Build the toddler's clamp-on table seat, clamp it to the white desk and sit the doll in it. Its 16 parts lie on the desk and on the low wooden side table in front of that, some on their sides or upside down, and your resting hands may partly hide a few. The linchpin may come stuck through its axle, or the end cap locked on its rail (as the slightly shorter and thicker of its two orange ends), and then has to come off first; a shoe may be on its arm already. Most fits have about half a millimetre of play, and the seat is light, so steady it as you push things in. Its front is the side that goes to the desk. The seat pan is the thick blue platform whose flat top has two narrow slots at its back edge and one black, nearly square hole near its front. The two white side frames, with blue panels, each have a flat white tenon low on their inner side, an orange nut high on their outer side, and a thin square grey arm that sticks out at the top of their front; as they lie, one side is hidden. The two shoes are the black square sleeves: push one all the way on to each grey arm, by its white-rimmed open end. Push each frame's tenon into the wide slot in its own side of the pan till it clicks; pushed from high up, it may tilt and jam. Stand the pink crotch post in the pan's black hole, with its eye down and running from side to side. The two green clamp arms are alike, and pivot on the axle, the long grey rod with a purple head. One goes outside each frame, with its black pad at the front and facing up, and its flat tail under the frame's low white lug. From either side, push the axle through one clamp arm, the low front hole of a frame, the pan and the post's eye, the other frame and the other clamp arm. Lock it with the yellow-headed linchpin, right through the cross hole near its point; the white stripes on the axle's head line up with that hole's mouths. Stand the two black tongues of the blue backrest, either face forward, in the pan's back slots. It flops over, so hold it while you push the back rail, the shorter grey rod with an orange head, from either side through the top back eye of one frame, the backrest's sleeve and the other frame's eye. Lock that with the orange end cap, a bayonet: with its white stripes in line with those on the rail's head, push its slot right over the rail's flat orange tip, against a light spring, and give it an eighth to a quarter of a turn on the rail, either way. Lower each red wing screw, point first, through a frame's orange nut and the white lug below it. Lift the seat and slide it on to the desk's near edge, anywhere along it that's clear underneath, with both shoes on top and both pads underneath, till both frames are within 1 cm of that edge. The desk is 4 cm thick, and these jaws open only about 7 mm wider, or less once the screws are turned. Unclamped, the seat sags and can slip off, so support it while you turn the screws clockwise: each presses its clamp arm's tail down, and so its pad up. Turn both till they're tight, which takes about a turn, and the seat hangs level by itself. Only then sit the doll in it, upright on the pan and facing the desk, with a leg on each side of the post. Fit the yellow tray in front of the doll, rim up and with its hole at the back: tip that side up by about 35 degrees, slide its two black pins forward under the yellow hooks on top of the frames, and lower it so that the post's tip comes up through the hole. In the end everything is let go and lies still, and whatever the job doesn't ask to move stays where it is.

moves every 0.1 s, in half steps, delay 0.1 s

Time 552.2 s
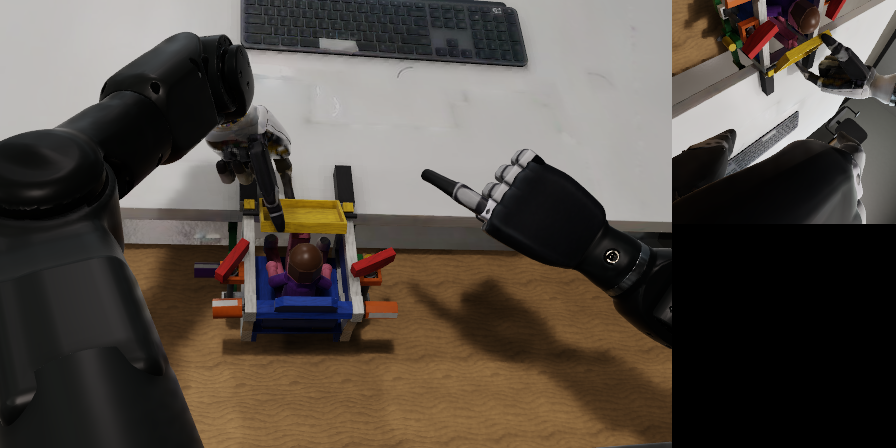C554 R544643363445560558423436493086e637631302 L504670376536576446515552584069e461608325

L500510500
L500508500
hold
hold
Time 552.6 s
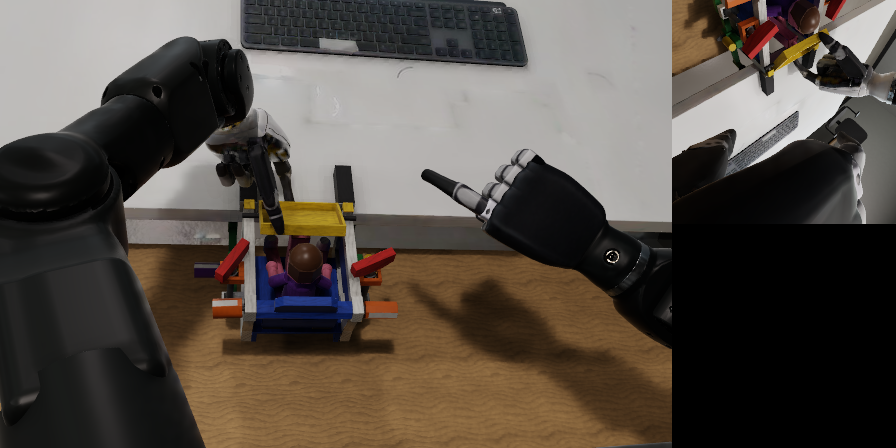C554 R544643363445560558423436493086e637631302 L504672376536576446515552584069e462609325

hold
L500502506
L499500512
L499500510
L499502510
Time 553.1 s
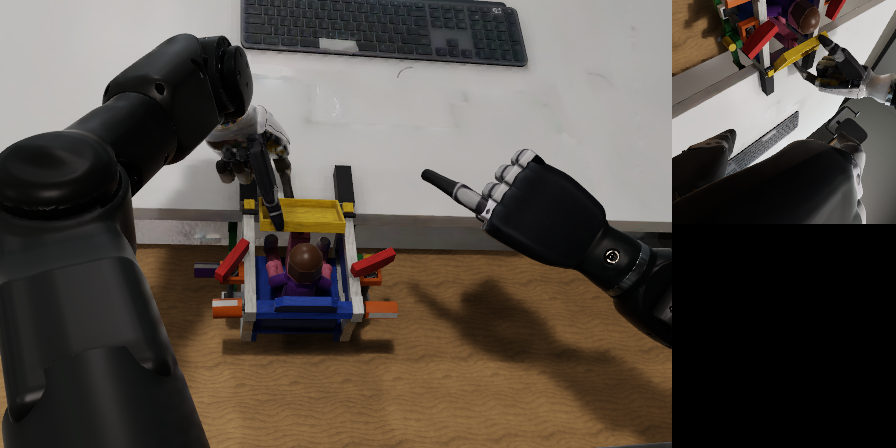C554 R544643363445560558423436493086e637631302 L504672378537576446515552584069e464608326

L499502512
L499502512
L499500512
L499500516
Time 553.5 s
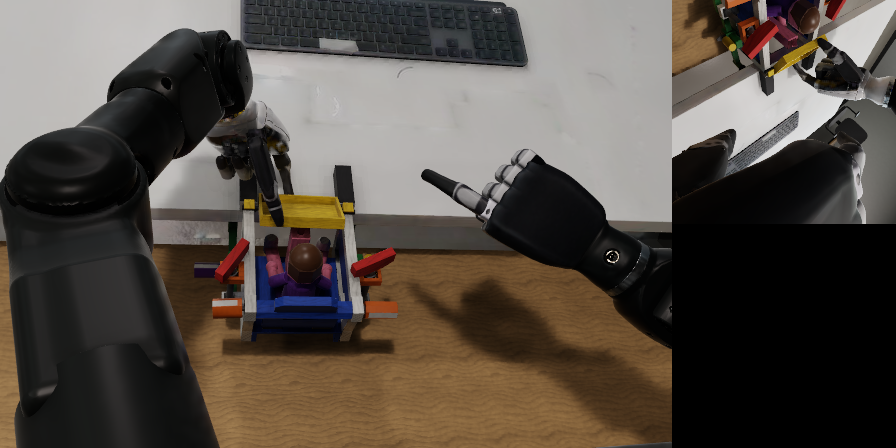C554 R544643363445560558423436493086e637631302 L504672379537575445516553583069e466608327

L499502516
L499502516
L499502514506498500490
L499502514506498500490
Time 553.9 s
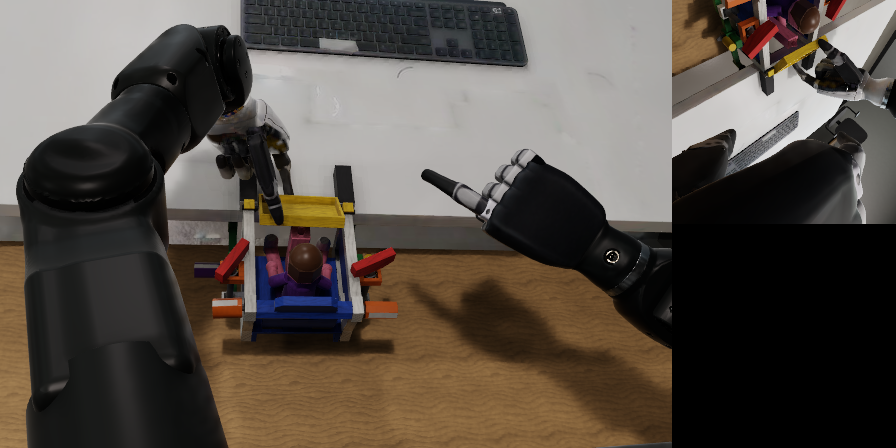C554 R544643363445560558423436493086e637631302 L504672379537574443516555582069e469608327

L499502514506498502490
L499502514508498503490
L499502514508498501490
L499502514506498500490
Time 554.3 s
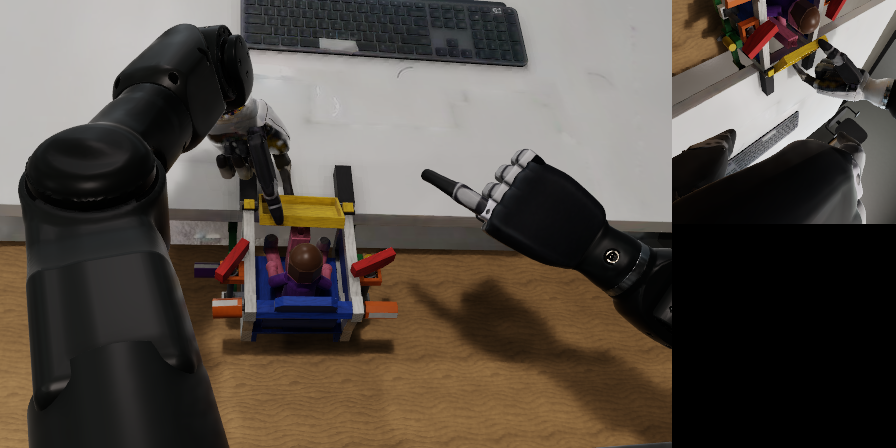C554 R544643363445560558423436493086e637631302 L504672379536574443516555582069e469608328

L499502514506498500490
L499502516508498501490
L499502514508498501490
L499502514508498501490
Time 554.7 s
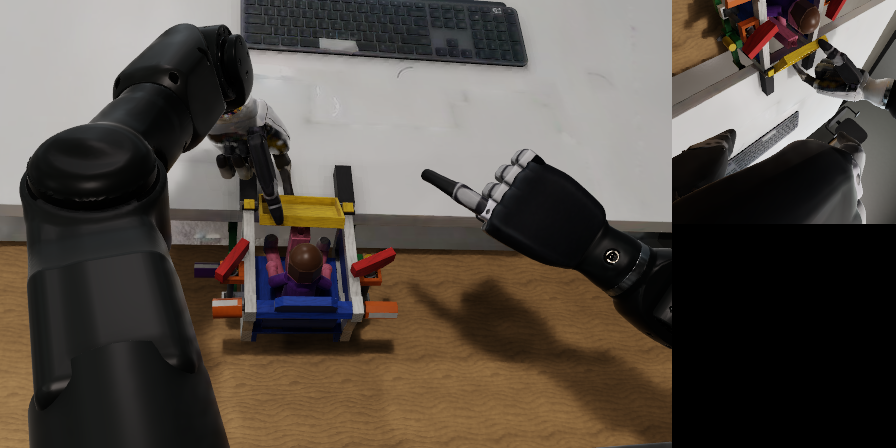C554 R544643363445560558423436493086e637631302 L504672379536574443516555582069e469608328

L499502516508496501490
L499502516506496500490
L499502514506498500490
L499502514508498501490
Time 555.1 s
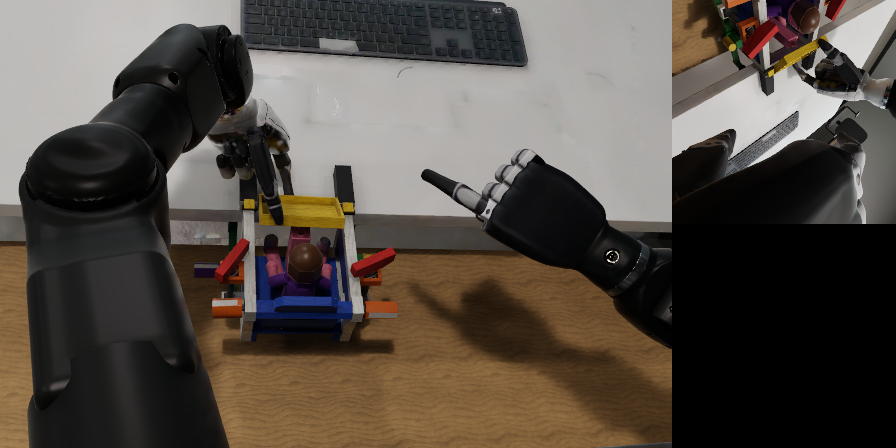C554 R544643363445560558423436493086e637631302 L504672379536574443516555582069e469608328

L499502514508498501490
L499502516508498501490
L499502516506496500490
L499502514506496500490
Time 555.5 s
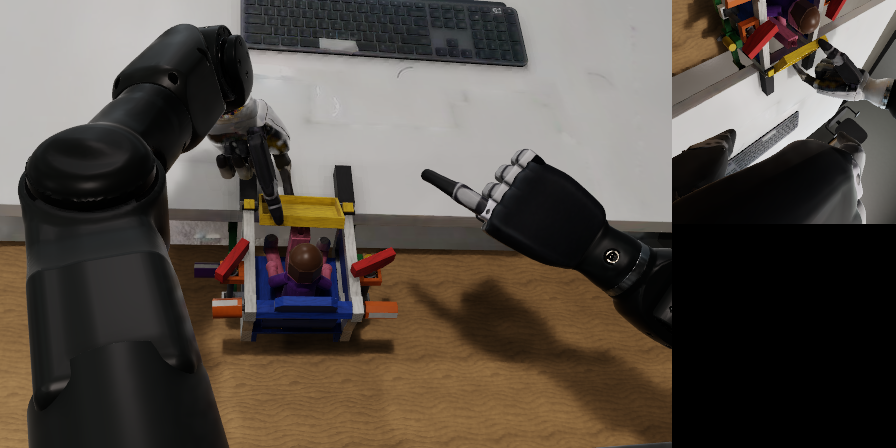C554 R544643363445560558423436493086e637631302 L504672379536574443517555582069e469608327

L499502514508498501490
L499502514508498501490
L499502516506498500490
L499502516506496500490
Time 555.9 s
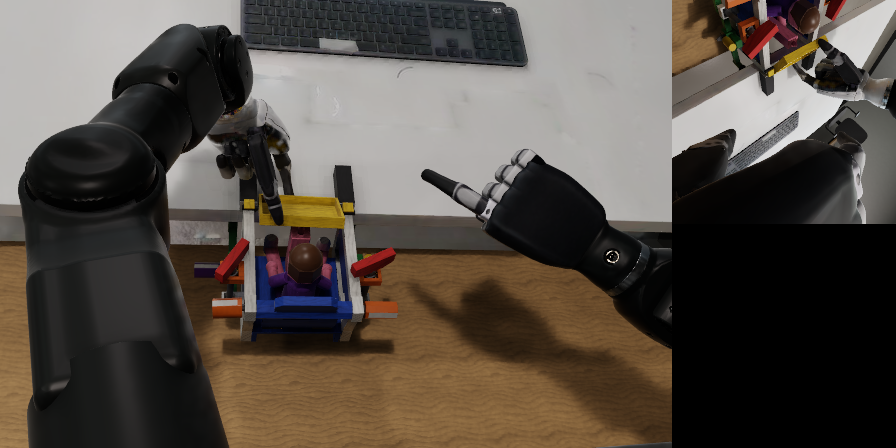C554 R544643363445560558423436493086e637631302 L504672379536574443517555582069e469608327

L499502514508496501490
L499502514508498501490
L499502514508498501490
L499502514506498500490
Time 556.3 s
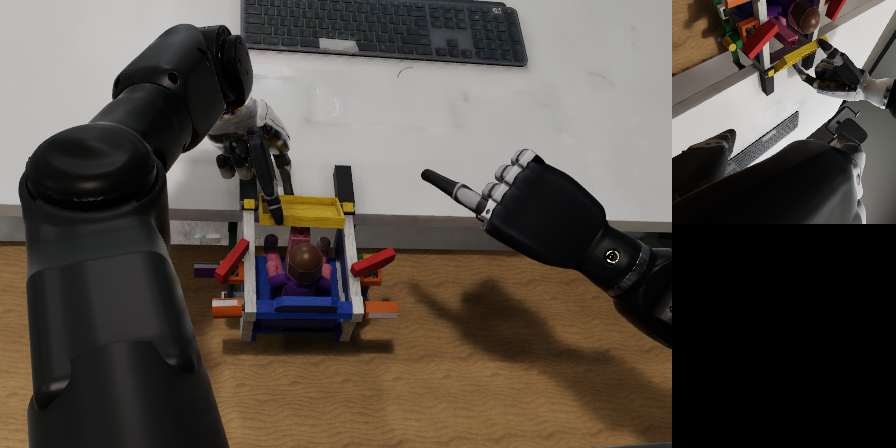C554 R544643363445560558423436493086e637631302 L504672379536574443517555582069e469608327

L499502514506496500490
L499502514514496501490
L497504512522496502490
L495504510524496502490
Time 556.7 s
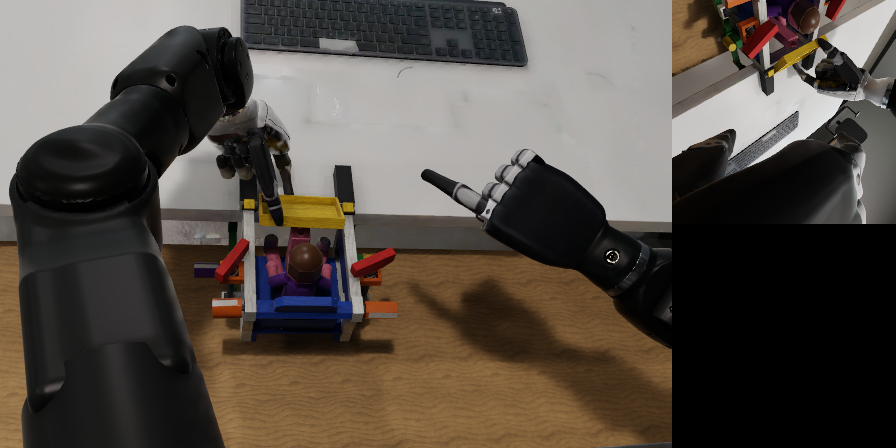C554 R544643363445560558423436493086e637631302 L504672379536576445516553583069e467608327

L497504510524498502490
L497504508524498502490
L497504508526498500490
L497504508526498500490
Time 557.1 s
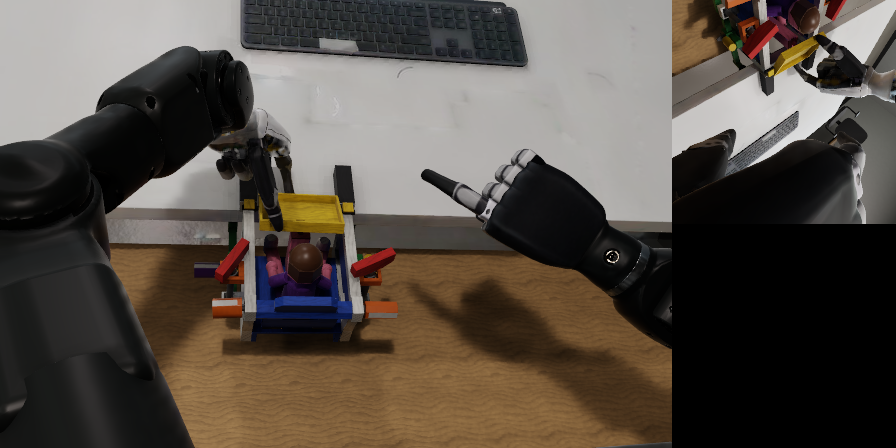C554 R544643363445560558423436493086e637631302 L504672378535582456516541590069e458609323

L497504508526498502490
L497504508526496502490
L497504508524496502490
L498504506524498502490
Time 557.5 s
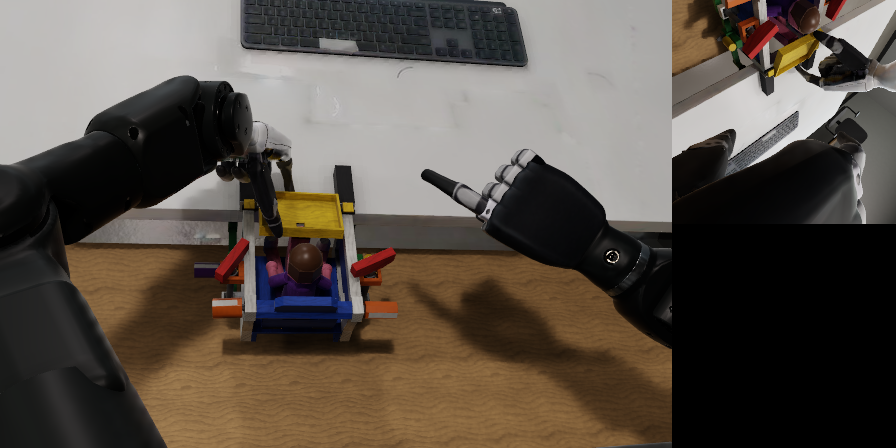C554 R544643363445560558423436493086e637631302 L504672378535588468515528595069e452611319

L498504506524498502490
L498504506526498502490
L498504506528498504490e496414526
L496502506527500510490e508426527
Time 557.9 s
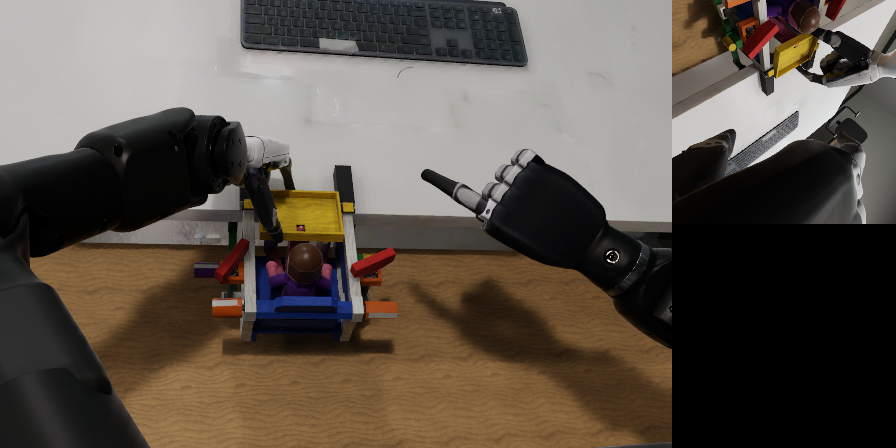C554 R544643363445560558423436493086e637631302 L504673377538591482514513598069e448608318

L496502506525502508490
L498502506516502505490
L498502506508500505490e507488509
L498500506e509488509
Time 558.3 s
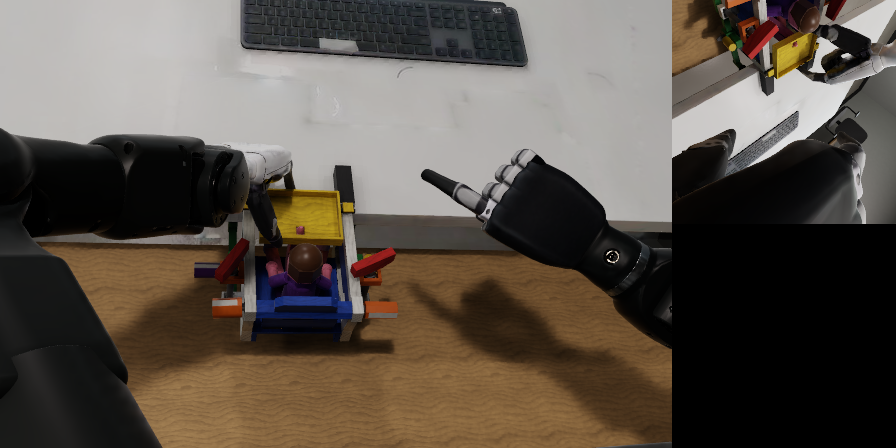C554 R544643363445560558423436493086e637631302 L504673377536593493514502599069e448599320

L497500508
L497500508
L500500506
L500500506
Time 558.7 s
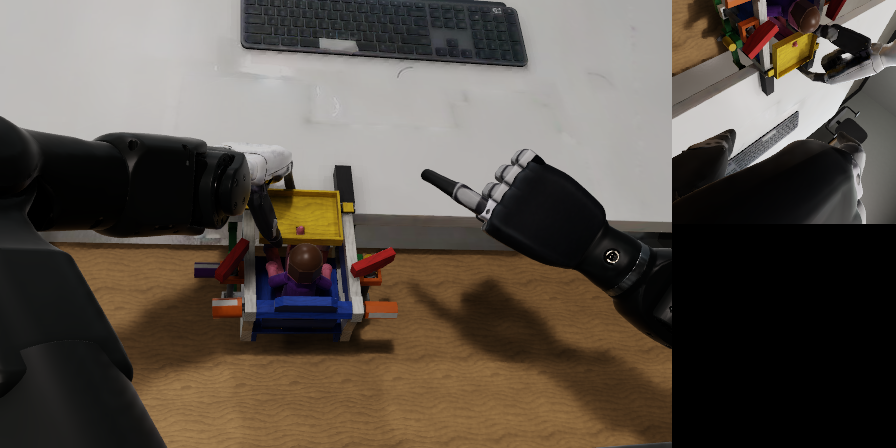C554 R544643363445560558423436493086e637631302 L504673377535594494514501599069e449598321

L498500506
L498500506
L499500508
L500500506
L500500506
L498500506
L500500506502500500514
L499500508502500500511
L498500506502500502507
L498500506
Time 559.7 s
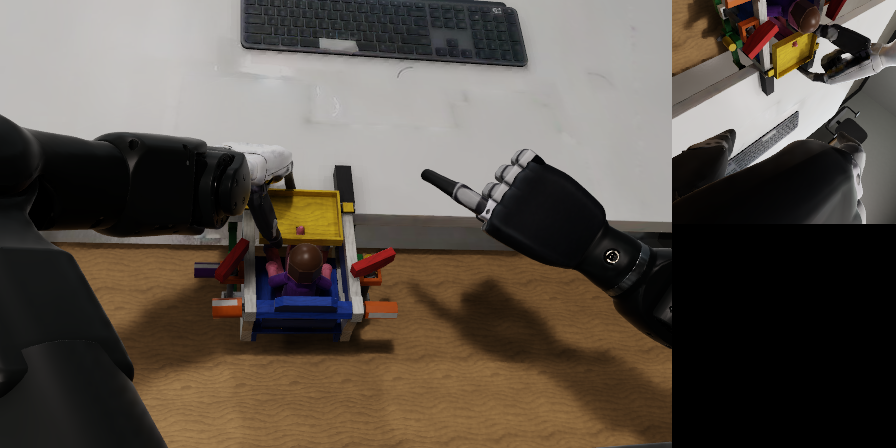C554 R544643363445560558423436493086e637631302 L504674377535594494514501599070e449598321

L498500506
L498500506
L498500506502498500508
L498500506502498500508
L492488505500498502505
L488476503e503458508
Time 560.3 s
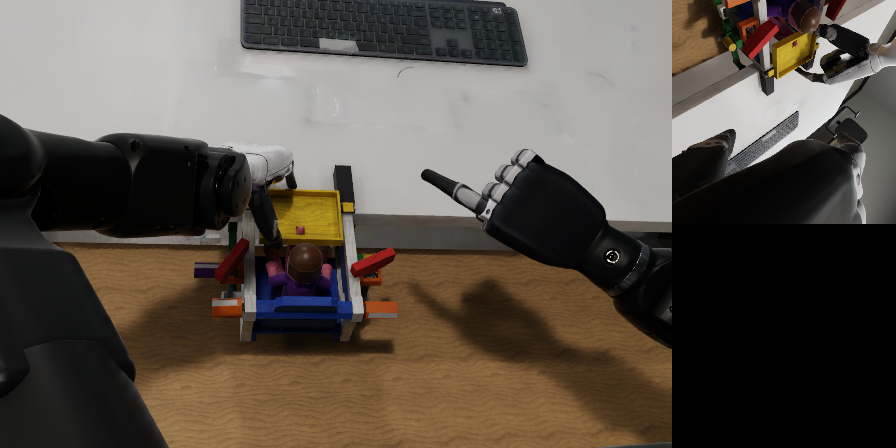C554 R544643363445560558423436493087e637631302 L504674377535594494514501599075e449597321

L480454505e498436506
L475432508
L483448511
L492476503
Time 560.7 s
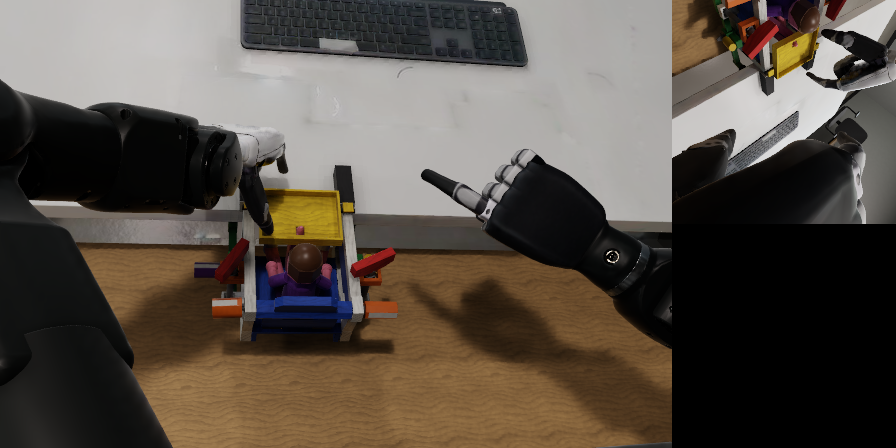C554 R544643363445560558423436493087e637631302 L500666379533594496514500599075e449590322

L498496494
L501500492
L500500494
L500500496
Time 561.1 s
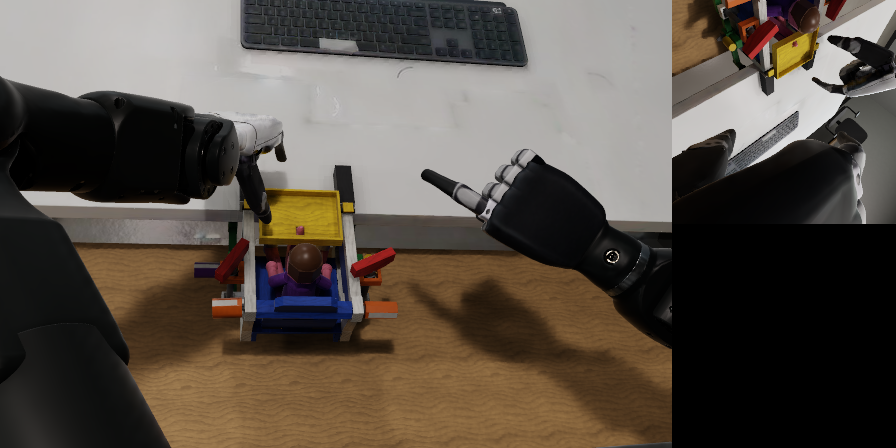C554 R544643363445560558423436493087e637631302 L500664379533594496514499599075e448588322

L500500498
hold
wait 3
L525486488501506492500
L548472477503512484500
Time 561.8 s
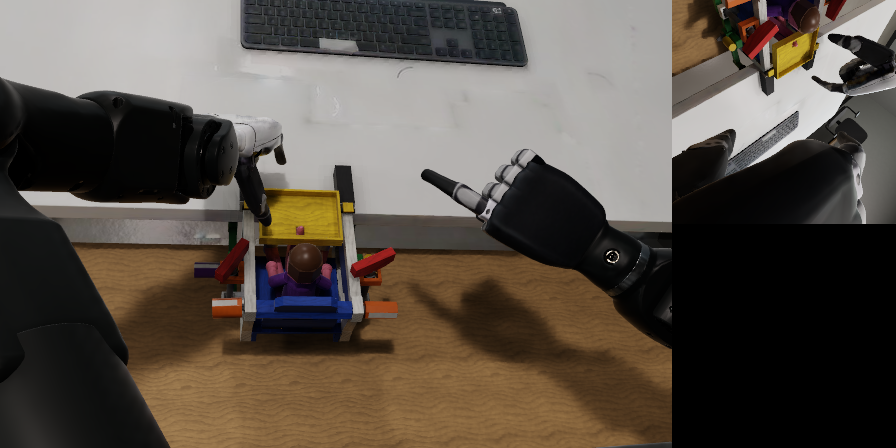C554 R544643363445560558423436493087e637631302 L501664378534594494514501599075e448587321

L558466476503514480500
L566452475508518476500e504476502
L574442469510520473500e506470504
L573432465512522475500
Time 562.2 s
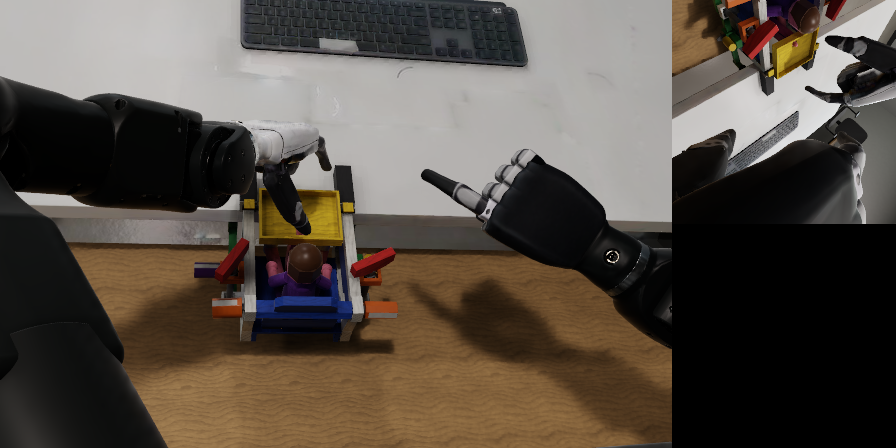C554 R544643363445560558423436493087e637631302 L513657372548587491525496597075e447585321

L571428465514522475500
L561422466518520473500
L557420466520520471500
L544420467520518473500
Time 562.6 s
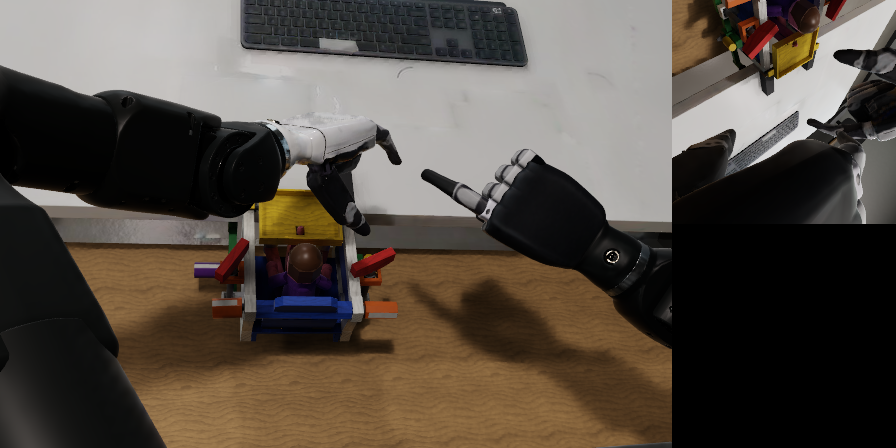C554 R544643363445560558423436493087e637631302 L527643364562578491538481591075e446582320

L538420471522516474500
L526420476526510474500
L514424477526508474500
L495434484528502474500
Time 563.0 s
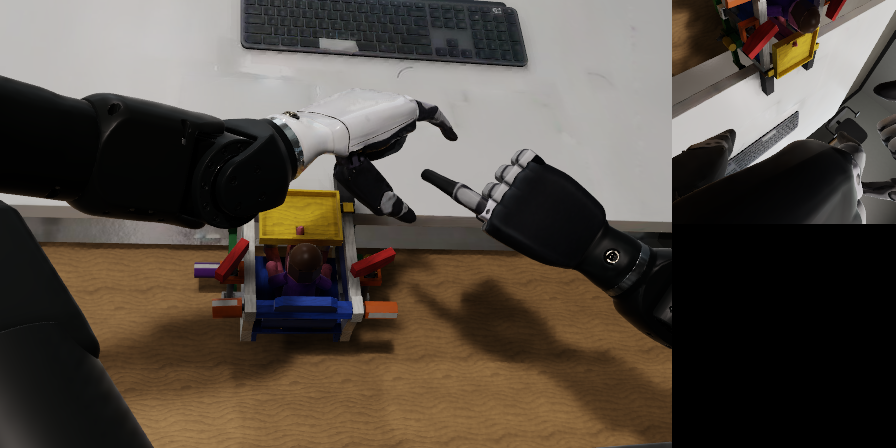C554 R544643363445560558423436493087e637631302 L534627358574567495541460582075e443581318

L480442493528494476500
L456466503524486480500
L439480512523478482500
L427506517515472489500
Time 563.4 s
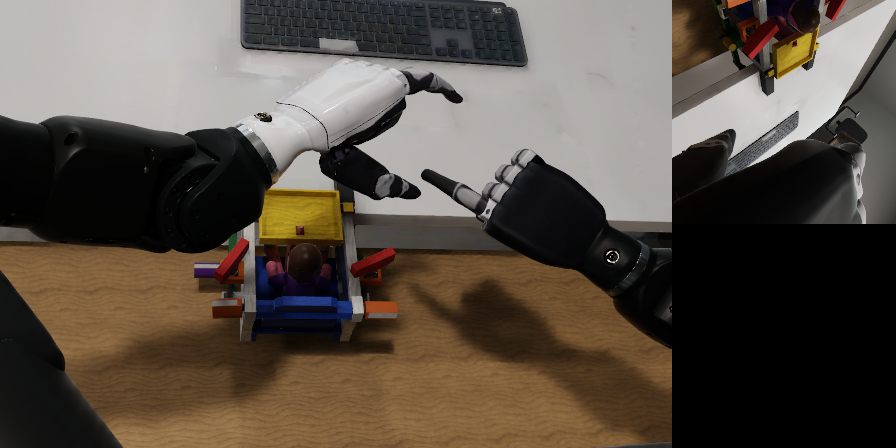C554 R544643363445560558423436493087e637631302 L529617357584553511530438573075e436584313

L425524517508472495500
L433524515506476496500e467536461
L435530511502476498500e469536460
L431536511500474500500
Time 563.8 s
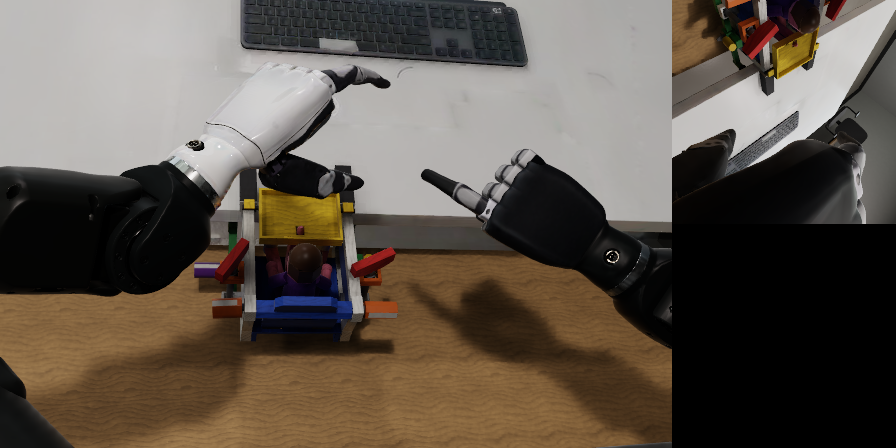C554 R544643363445560558423436493087e637631302 L516619360583548528514433573075e430589306

L433536507500476500500
L436536503500476502500
L434542503500476504500
L434542501498478504500e477532456
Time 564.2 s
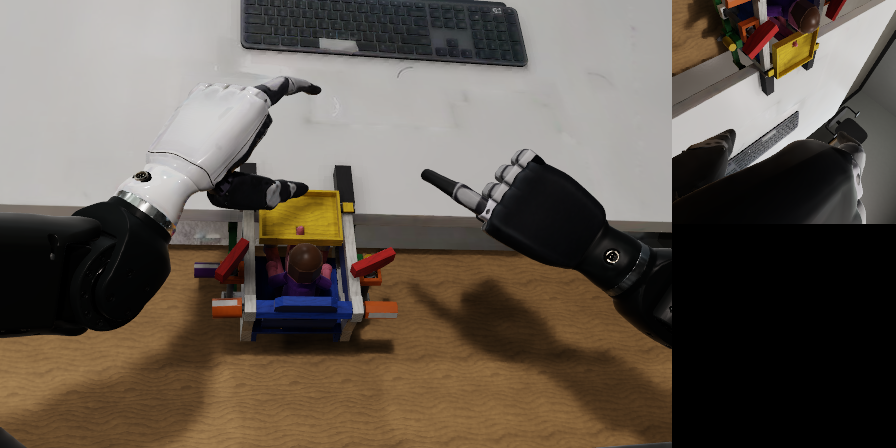C554 R544643363445560558423436493087e637631302 L503626362577548541502433574075e425593299

L434544495496478506500e475534452
L430548493494476506500
L435548489494478506500
L437544487493480508500
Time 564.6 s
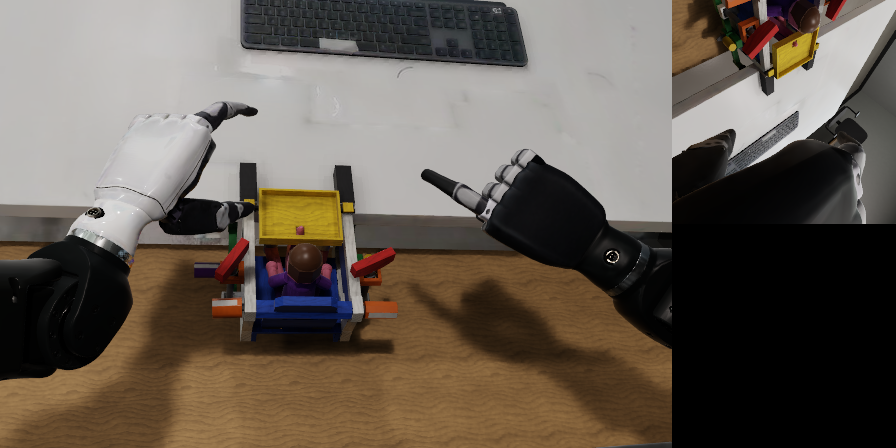C554 R544643363445560558423436493087e637631302 L491634361569552550493436576075e421598292

L437544485493480508500
L437542485493480508500e483524455
L437544479493480508500e484526451
L434548475491478507500
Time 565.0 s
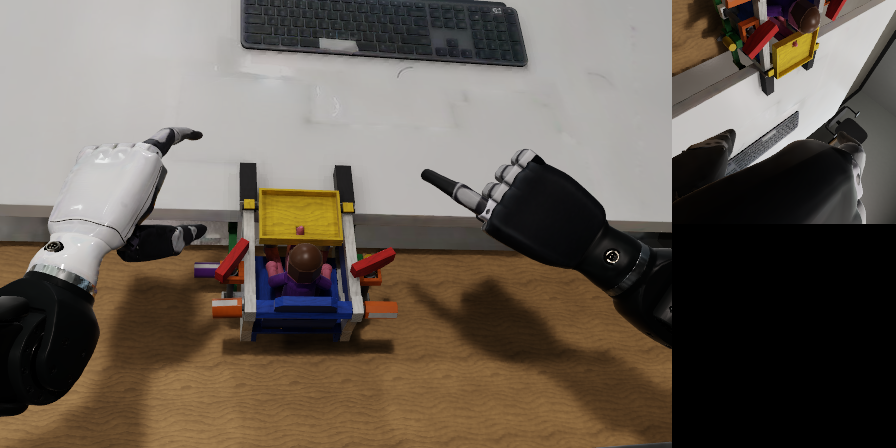C554 R544643363445560558423436493087e637631302 L480641358560557556486438577075e418600285

L436548473491480507500
L438540473491482507500
L438540469491482509500
L438538469491482509500e489514453
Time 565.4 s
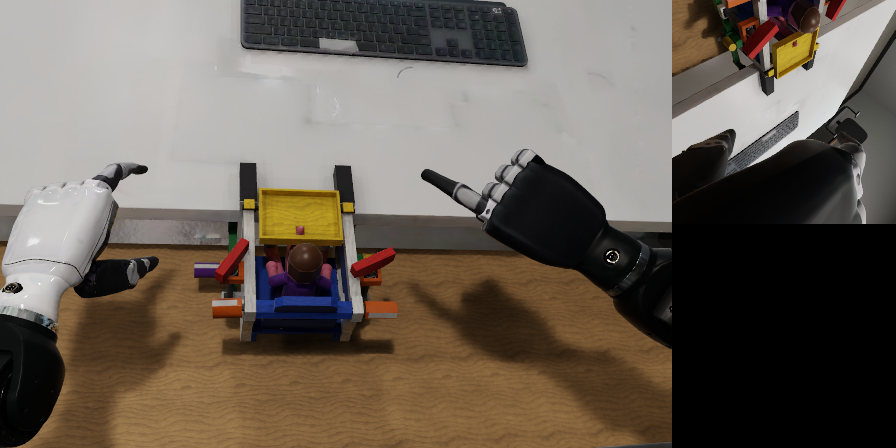C554 R544643363445560558423436493087e637631302 L468649354551563559479442579075e416602278

L440538466491482509500e490516449
L439540459489482511500
L445538460489484509500
L464520475496488506500
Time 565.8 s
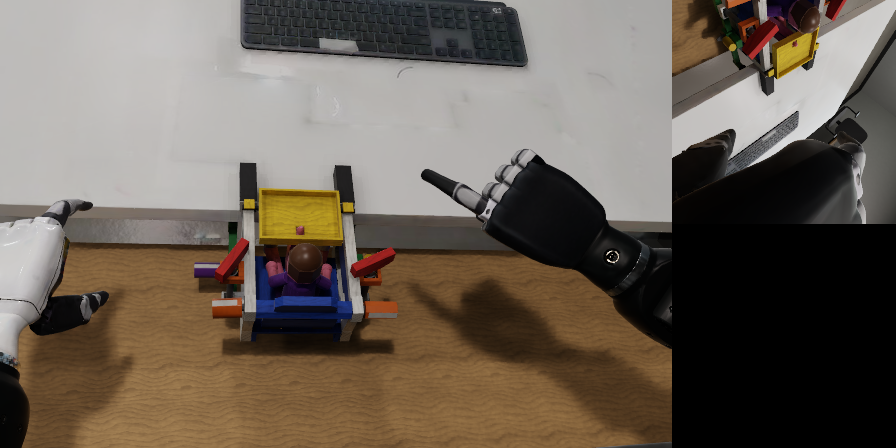C554 R544643363445560558423436493087e637631302 L457657347540570560473446580076e414603271

L471516480498490506500
L473514482495492508500
L473508486497494508500
L478502492500496506500e498490496
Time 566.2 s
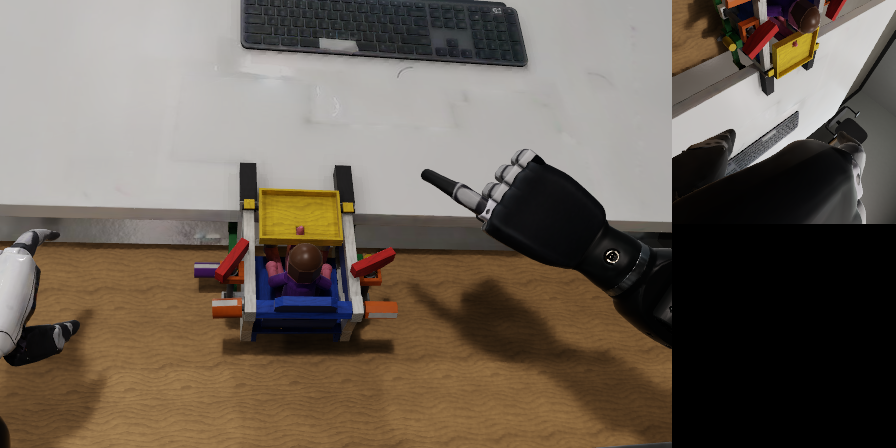C554 R544643363445560558423436493087e637631302 L451661342533573559469449580076e413601270

L480504493500496504500
L485506491500496504500
L485506491500496504500
L485504491498496504500
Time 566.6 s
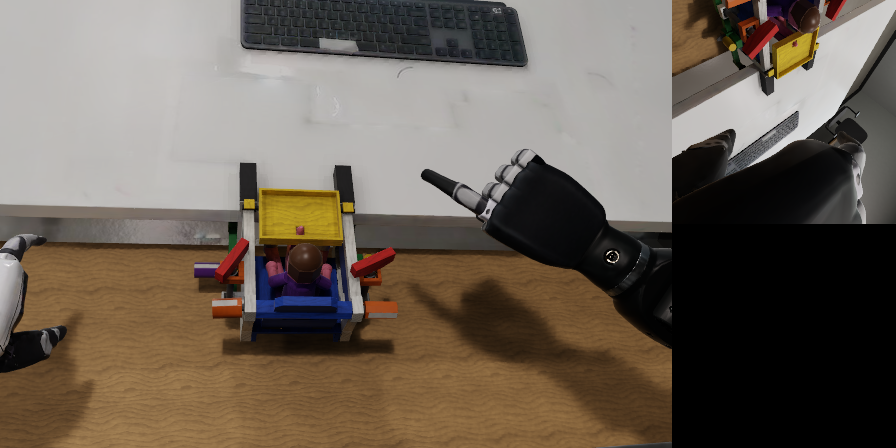C554 R544643363445560558423436493087e637631302 L449661341531574559469449580076e413600270

L483506491498494504500
L484504493500496504500
L492498499
L496496502
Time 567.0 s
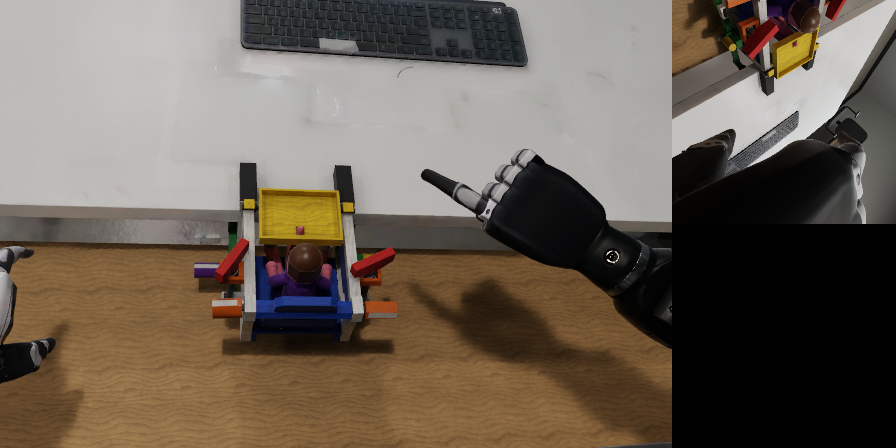C554 R544643363445560558423436493087e637631302 L446663339529576558467451581076e413599270

L498496502
L498496502
L498496502
L498496502
hold
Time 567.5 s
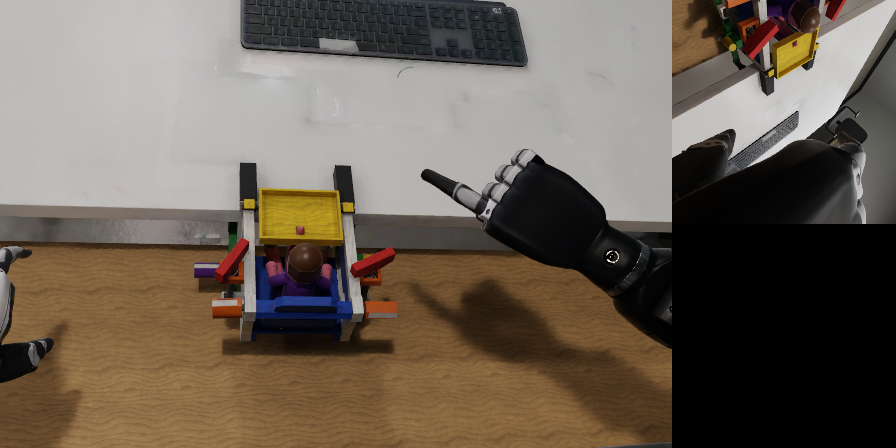C554 R544643363445560558423436493087e637631302 L446663339528576558467450580076e413599269

hold
hold
hold
hold
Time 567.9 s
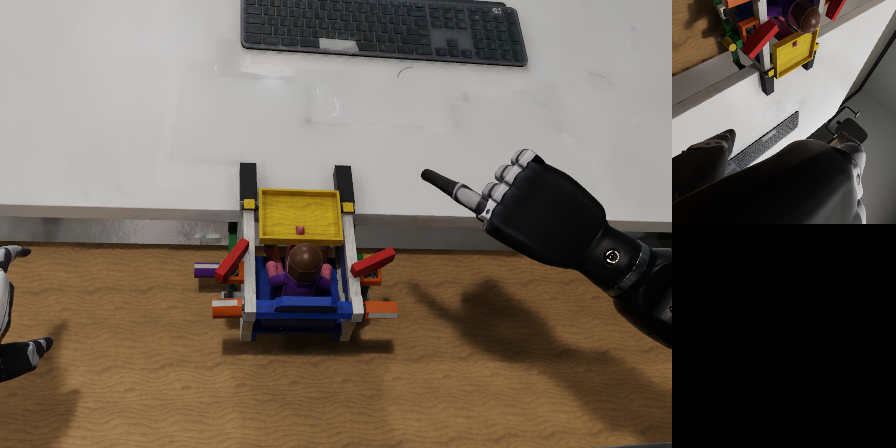C554 R544643363445560558423436493087e637631302 L446663339528576559467450580076e413599269

hold
hold
hold
hold
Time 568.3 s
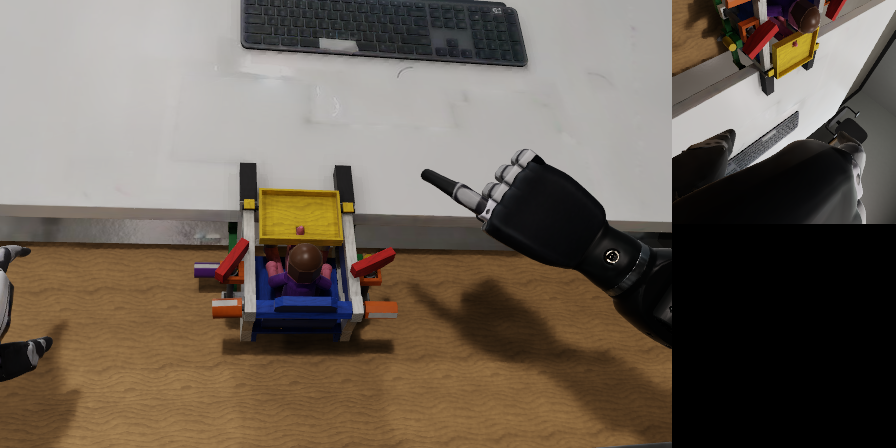C554 R544643363445560558423436493087e637631302 L446663339528576559467450580076e413599269

hold
hold
hold
hold
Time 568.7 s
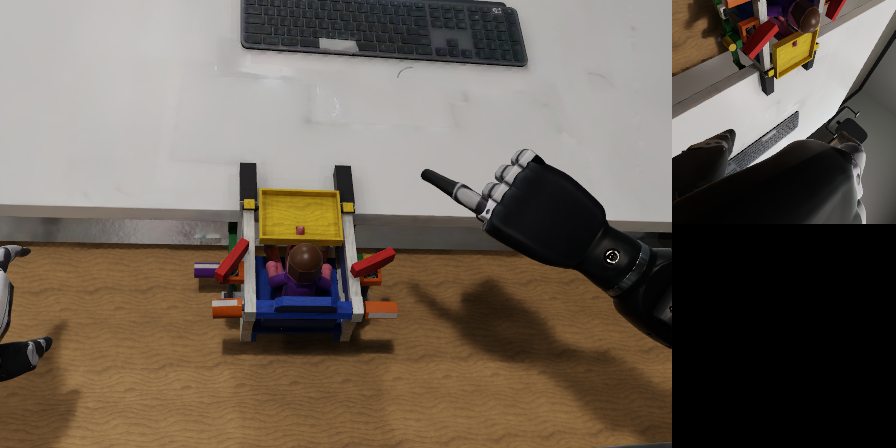C554 R544643363445560558423436493087e637631302 L446663339528576559467450580076e413599269

done
